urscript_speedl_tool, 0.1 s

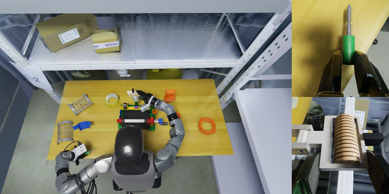R -30 902 496, -85 8 52, -10 -99 -1, 53. L -360 1089 156, 43 87 24, 52 -2 -86, 15. Camera 1116, 2 89 46, 100 -2 0

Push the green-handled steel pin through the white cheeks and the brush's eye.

speedl(in_tool([0.000, 0.000, 0.000, 0.00, 0.00, 0.00]), a=5) # right
rq_move(216) # right
speedl(in_tool([0.120, -0.078, 0.044, 0.13, 0.38, 0.51]), a=5) # left
rq_move(255) # left
